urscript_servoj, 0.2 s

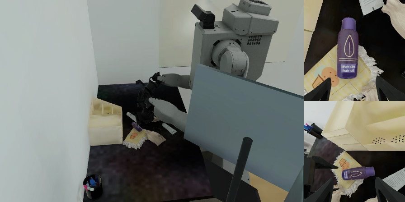R joints 18 -6 0 121 -36 -54 11, 470 -106 174, 66 61 -44, 29 -75 -60, 57. L joints 5 21 -31 -110 -52 54 74, 468 40 88, 26 -28 -92, -93 -34 -16, 61. Camera 532 1340 1154, -8 -82 -56, -100 10 0
servoj([0.3194, -0.0981, 0.0016, 2.1186, -0.6327, -0.9447, 0.1876]) # right
rq_move(95) # right
servoj([0.0900, 0.3704, -0.5469, -1.9222, -0.8994, 0.9348, 1.2872]) # left
rq_move(83) # left

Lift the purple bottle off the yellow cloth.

rq_move(92) # right
servoj([0.0675, 0.3513, -0.5170, -1.9001, -0.8530, 0.8671, 1.2454]) # left
rq_move(79) # left
